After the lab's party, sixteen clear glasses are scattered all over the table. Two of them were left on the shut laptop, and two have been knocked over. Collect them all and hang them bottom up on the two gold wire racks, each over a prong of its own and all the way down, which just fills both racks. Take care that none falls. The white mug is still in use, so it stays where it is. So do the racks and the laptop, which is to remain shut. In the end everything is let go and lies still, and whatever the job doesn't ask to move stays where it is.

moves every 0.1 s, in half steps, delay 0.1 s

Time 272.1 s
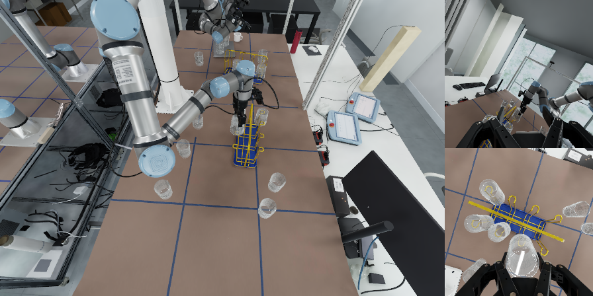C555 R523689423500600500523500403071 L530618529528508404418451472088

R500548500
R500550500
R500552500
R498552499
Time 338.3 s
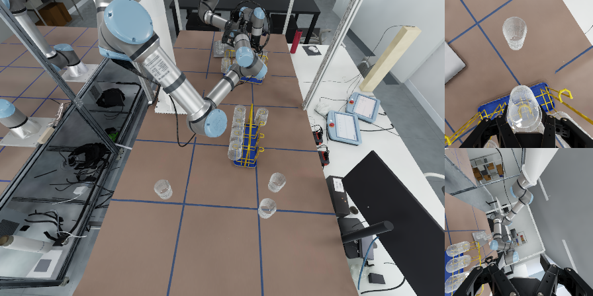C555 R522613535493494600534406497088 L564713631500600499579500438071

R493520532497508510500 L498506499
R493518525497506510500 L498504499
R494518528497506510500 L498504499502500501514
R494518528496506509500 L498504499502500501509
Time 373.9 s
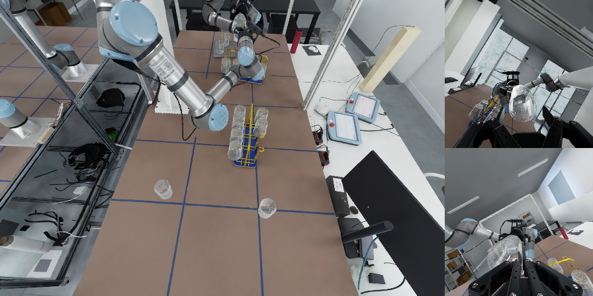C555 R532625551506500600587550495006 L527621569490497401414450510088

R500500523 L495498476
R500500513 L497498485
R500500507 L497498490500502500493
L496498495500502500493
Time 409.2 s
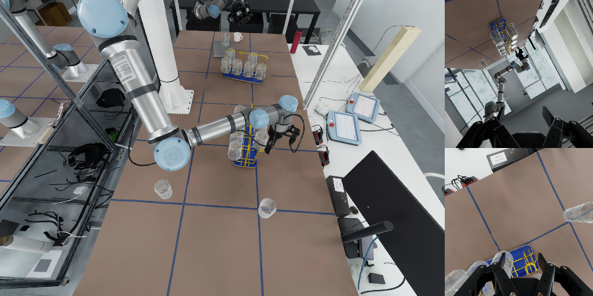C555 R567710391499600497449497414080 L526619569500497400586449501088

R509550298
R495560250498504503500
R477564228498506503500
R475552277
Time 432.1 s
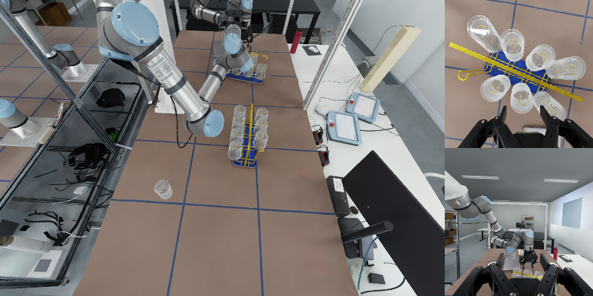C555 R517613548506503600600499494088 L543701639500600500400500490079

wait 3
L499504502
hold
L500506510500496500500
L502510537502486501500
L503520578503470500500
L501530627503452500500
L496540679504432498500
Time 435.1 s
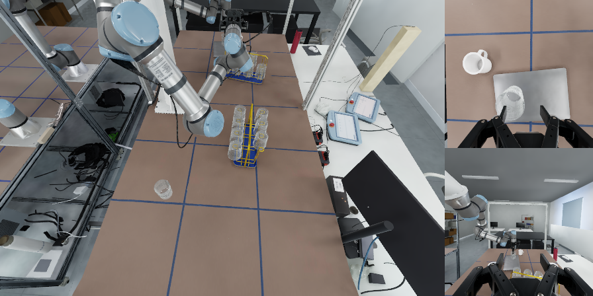C555 R517613548506503600600499494088 L508720738500600506494506400079

hold
hold
hold
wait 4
L500514500500502500460
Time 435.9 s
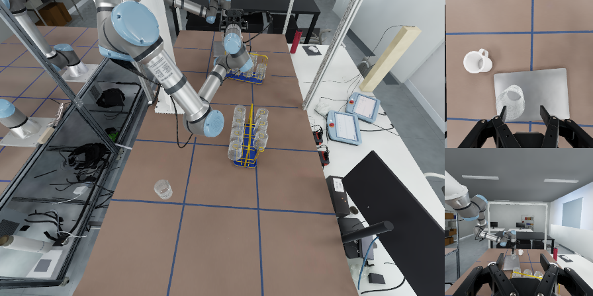C555 R517613548506503600600499494088 L508720738500600506495506400079

L500526500500502500460
L498538499500502500460
L498544499
L498548499500500500462
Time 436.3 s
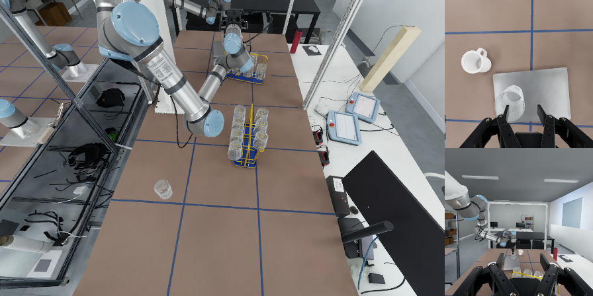C555 R517613548506503600600499494088 L507722738500600506495506400061

L498548499500500500477
L500536500500500500461
L500522500500500500461
L500512500500500500467
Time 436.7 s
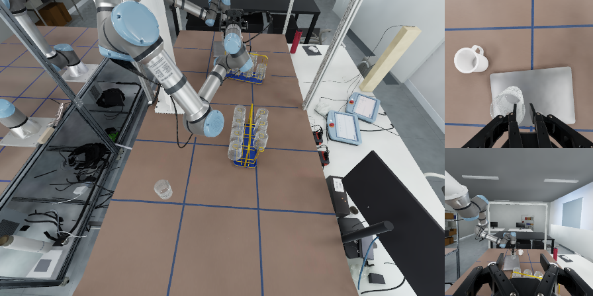C555 R517613548506503600600499494088 L507727738500600506494506400032

L501504498500500500470
L501490498500500500481
L501476498500500500495
L503464500500500500495
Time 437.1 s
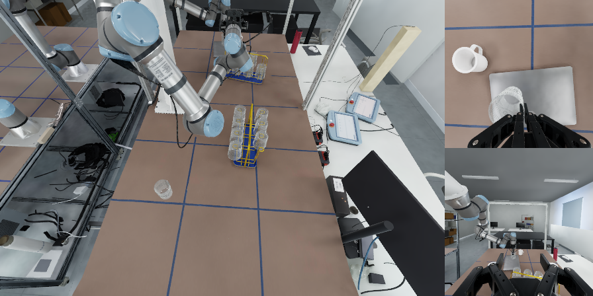C555 R517613548506503600600499494088 L507728738500600506494506400006

L500456500500500500495
L499454502
L499452502
L499456502
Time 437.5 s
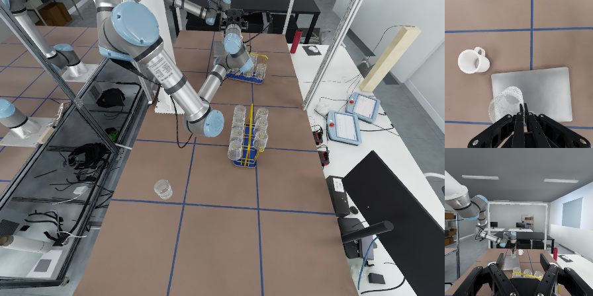C555 R517613548506503600600499494088 L507723738500600506494506400006

L500454500
L500454500
L500452500
L500452500
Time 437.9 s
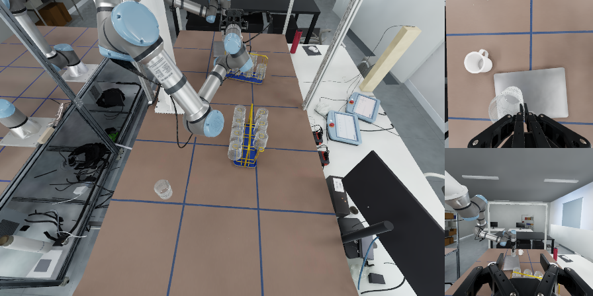C555 R517613548506503600600499494088 L507718738500600506494506400006

L499450502
L499450502
L499454502
L500454500
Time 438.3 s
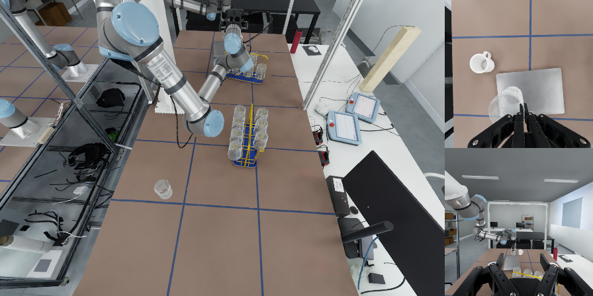C555 R517613548506503600600499494088 L507712738500600506494506400006

L500454500
L500452500
L500452500
L501450498
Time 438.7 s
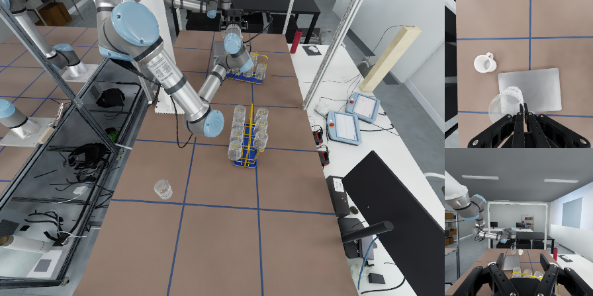C555 R517613548506503600600499494088 L507707738500600506495506400006

L503450500
L503454500
L503466500
L503478500
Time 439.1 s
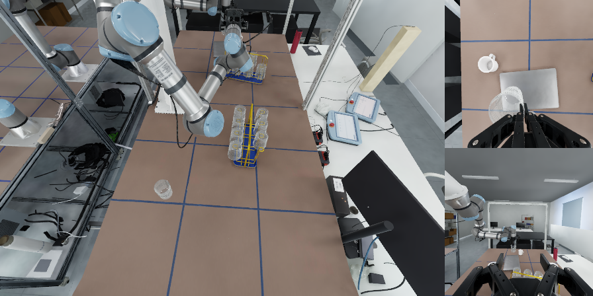C555 R517613548506503600600499494088 L507701738500600506495506400006

L503486500
L501492498
L501496498
hold
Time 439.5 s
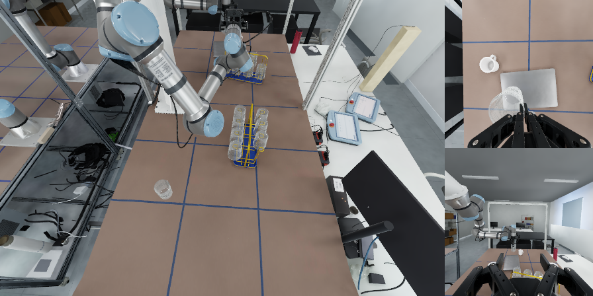C555 R517613548506503600600499494088 L507699738500600506495506400006

hold
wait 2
L502502494
L504502475493496502495
L509500446488492506495
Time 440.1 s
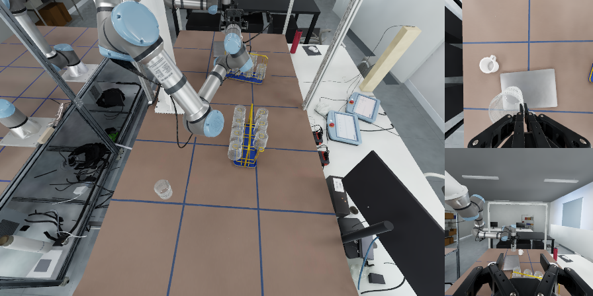C555 R517613548506503600600499494088 L507698738500600506494506400006

L514496410478488509495
L519490371469482514495
L522482330461476521495
L524472291452470526495
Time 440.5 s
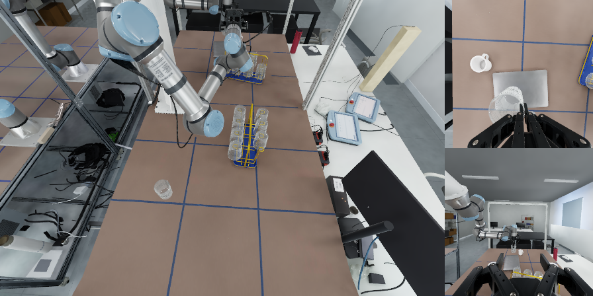C555 R517613548506503600600499494088 L508698731498600500498500400006

L523458256447464533495
L524440226442460539495
L517448281454468530495
L516434263452464536495
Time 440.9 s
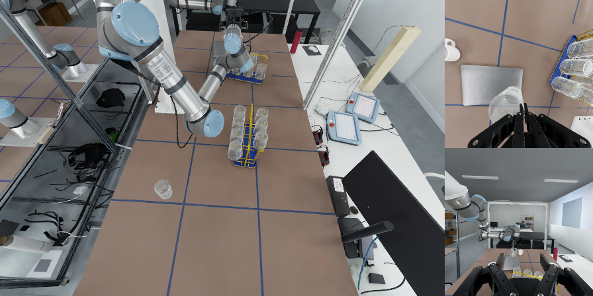C555 R517613548506503600600499494088 L512694701486596476514478404006

L515416244448462541495
L511430295459468534495
L513408266454464540495
L515388244451458548495
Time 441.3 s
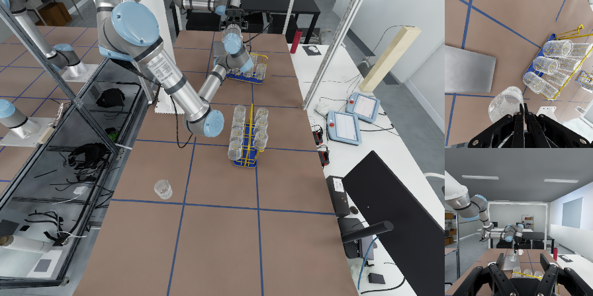C555 R517613548506503600600499494088 L513687676478588457530464412006

L511406292460466540495
L513384266455462549495
L516366253453458555495
L514390301460466545495
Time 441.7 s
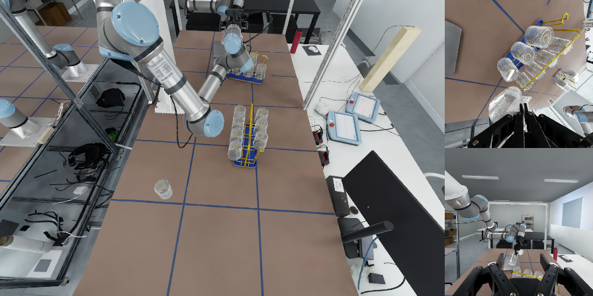C555 R517613548506503600600499494088 L515674646472572436552455427006

L517370284457462553495
L520354276455460556495
L518380322465468546495
L521364312460466552495
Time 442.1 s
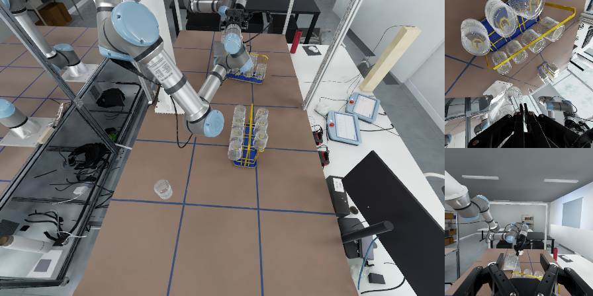C555 R517613548506503600600499494088 L517660623470555422569457442006

L524354311459466557495
L528340305455464562495
L534334307454462566495
L536338321456464564495
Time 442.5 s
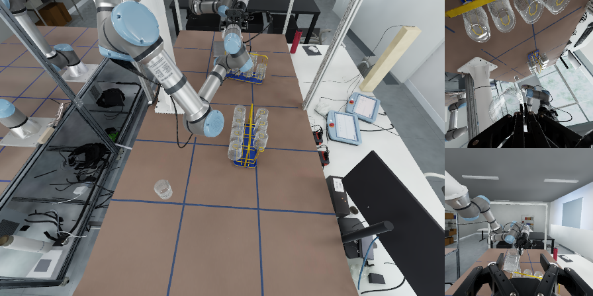C555 R517613548506503600600499494088 L520641596473531409587468463006

L536350344459466560495
L535366368464472553495
L530388395470476545495
L525410418476482537495
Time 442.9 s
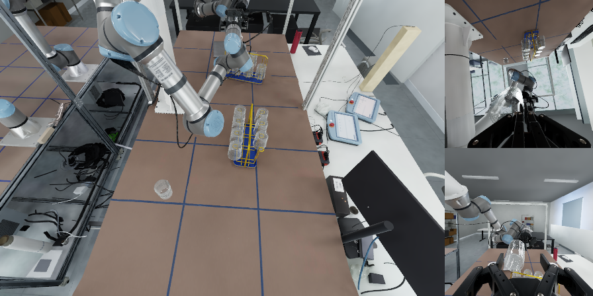C555 R517613548506503600600499494088 L524623577481508402597486480006

L518436443482486527495
L511460466489490517495
L507476480493494510495
L503488490496498505495
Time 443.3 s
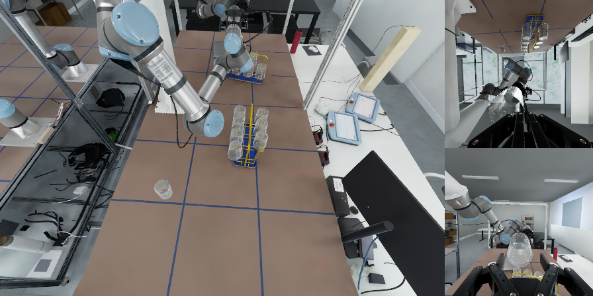C555 R517613548506503600600499494088 L527614569487498401599497487006

L502494494
L500498497
hold
hold
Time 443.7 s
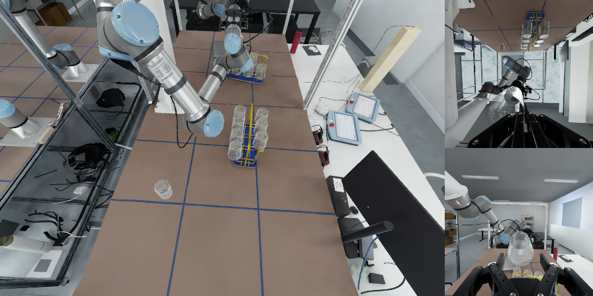C555 R517613548506503600600499494088 L527613568488497401599498488006

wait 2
R500500510 L503500490
R501500518 L503500480
R501500526 L503500472
R501500531 L503500470
R501500528 L502500471
R499500522 L503500480
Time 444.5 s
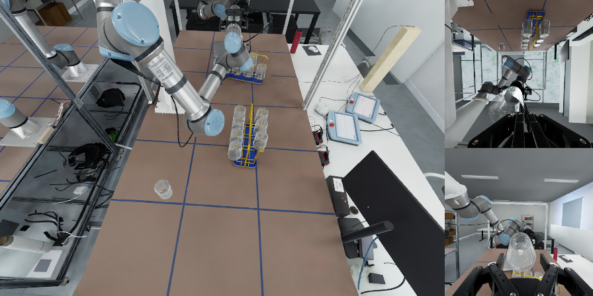C555 R517613551506504600600499494088 L527613565487497401599499487006

R499500514 L501500488
R498500509500500500493 L502502494
R499500504500500500493 L500502497
R499500504500500500460
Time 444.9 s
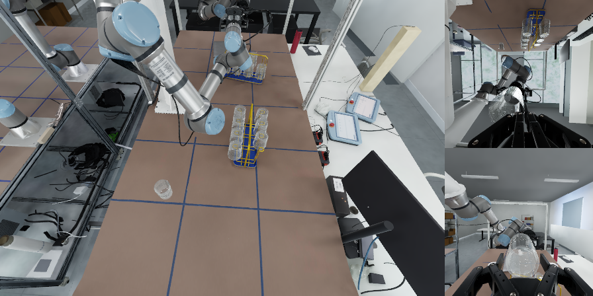C555 R517613552506504600600499494088 L527613563487497401599499487006

R499500502500500500460
R499500502500500500460 L500500500500498500540
R499500502500500500460 L500498500500500500540
R499492492500500500469 L500490510500500500540
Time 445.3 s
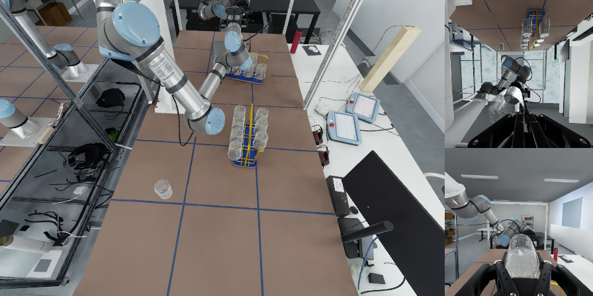C555 R517613553507504600600499494071 L527614563488497401599499488006

R498484483500500500469 L501484518500500500540
R498474473500500500469 L499476527500500500540
R500468464 L502472534500500500540
R499466462 L501470538500500500540
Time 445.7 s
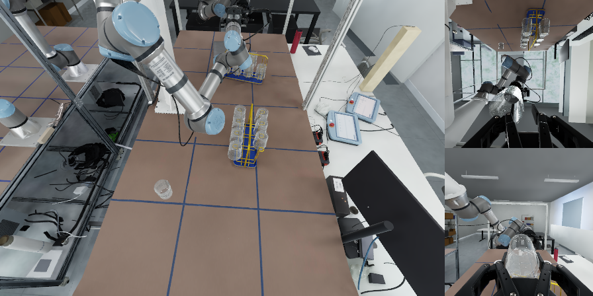C555 R517612552506504600600499494071 L527612564488497401599499488045

R500470464 L502474534500500500540
R501478473 L501482526500500500536
R500486480 L501488518500500500523
R501492488 L501494511500500500509
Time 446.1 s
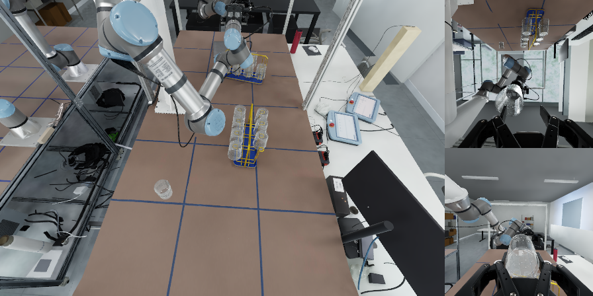C555 R516608548506504600600499494071 L528609568488496401599499488082

R500496493 L500498507
R502498494 L501498506
R501498496 L499500504
R501498496
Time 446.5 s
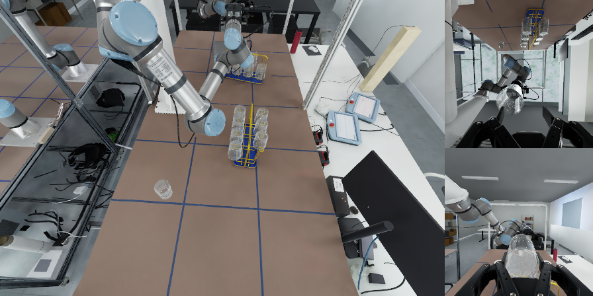C555 R516608547506504600600499494071 L528608568488496401599499488088

hold
hold
hold
hold
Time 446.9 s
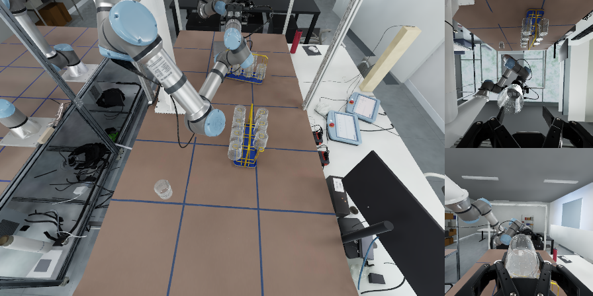C555 R517607547507504600600499494071 L527608569488496401599499488088

R506504499
R518516496495504504490
R540532488488510506490
R565554477480516510490
R593578461469524514490
R618600442460532520490
R640622419453540525490
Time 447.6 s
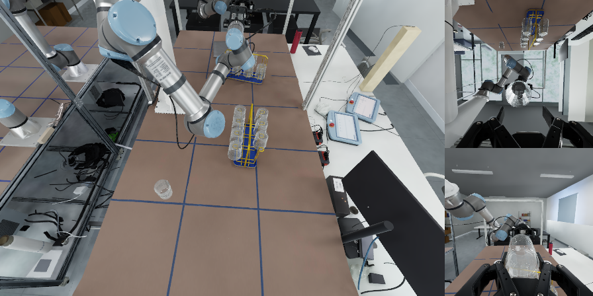C555 R523613544512511599599502488071 L527608569488497401599499488088

R657642394447546530490
R669656362443552535490
R632624384455542529490
R634632358453546532490
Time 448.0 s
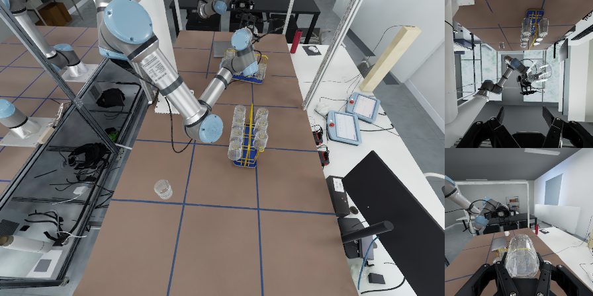C555 R541628533527534590595509469071 L528608569488497401599499488088

R633642330451550538490
R604614358460540530490
R609628322456548534490
R605636288454554540490
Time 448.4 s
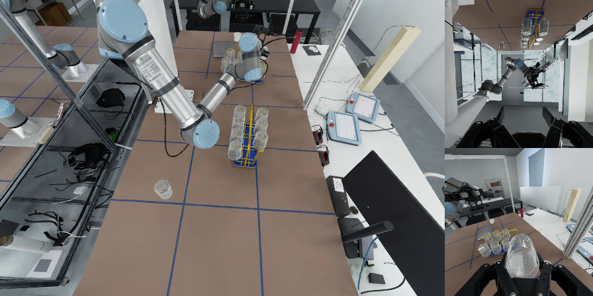C555 R556644515537554576585513449071 L527608569488496401599499488088

R582608324462544534490
R577618287460552540490
R566622256458558546490
R548598300466546537490
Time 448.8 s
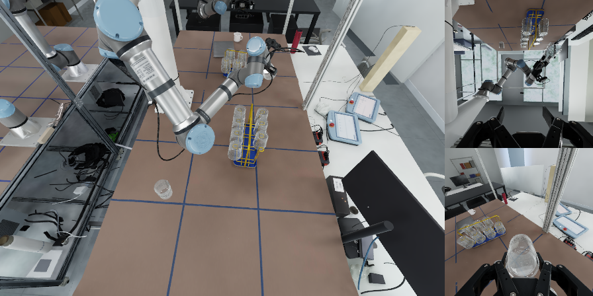C555 R566657496540570559573515433071 L527608569488496401599499488088

R538604267466554542490
R521604246465558546490
R511582295474548538490
R496582272473554542490
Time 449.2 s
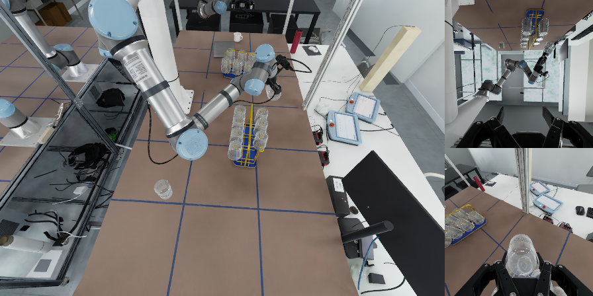C555 R573671465537585536551514415071 L527608569488496401599499488088

R479580262473556545490
R462578244472562549490
R465560296478550539490
R451554298480550540490
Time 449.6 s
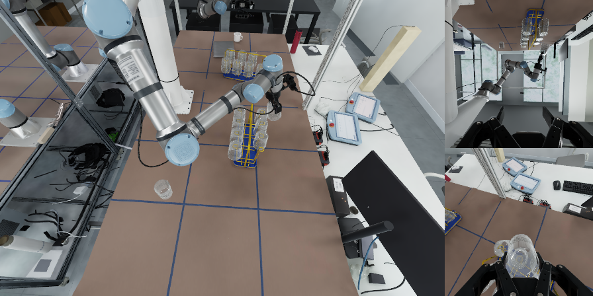C555 R571680437527595518528511404071 L527608569488496401599499488088

R440548308482550539490
R431544311482550539490
R427538323486550537490
R428532347487544533490
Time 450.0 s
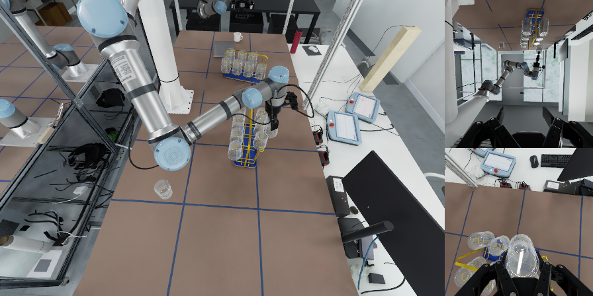C555 R566686416516599507509506401071 L527608569488496401599499488088

R438524377491536528490
R453516411494526521490
R468510443496518512490
R482506468497510508490
